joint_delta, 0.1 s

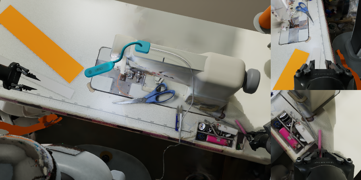R joints -99 27 49 87 6 -22 -62, 308 -533 12, 24 24 -94, 71 -70 0, 8. L joints 125 -9 -61 -118 -18 4 55, 291 244 125, 7 -56 -83, -99 9 -15, 31. Camera 69 -165 1267, 24 6 -97, 23 -97 0

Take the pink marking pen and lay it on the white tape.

R498500503502501500498492 L500500500500500500500499
